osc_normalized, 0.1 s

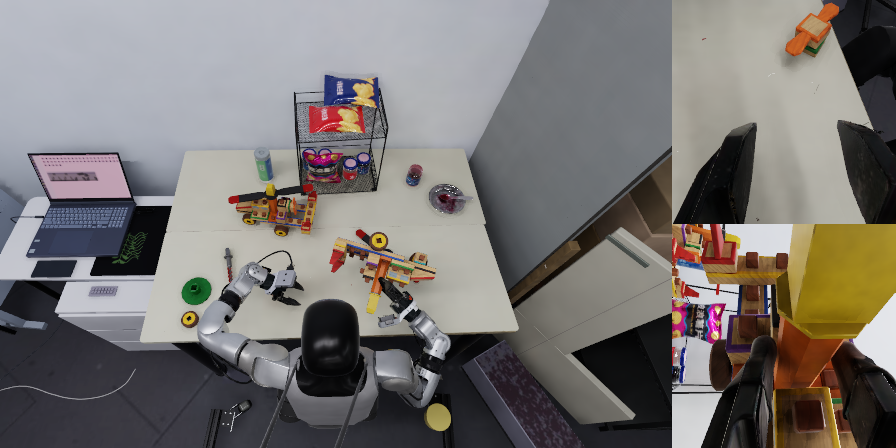R 240 -139 222, 68 69 25, -35 1 93, 29. L 247 102 96, -17 -78 -61, -98 17 6, 46. Camera -157 8 1169, 53 -2 -85, -1 -100 2

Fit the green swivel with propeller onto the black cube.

[0.000, 0.000, 0.000, 0.000, 0.000, 0.000, 1.00, -0.016, -0.049, -0.016, -0.012, -0.005, -0.067, -0.10]
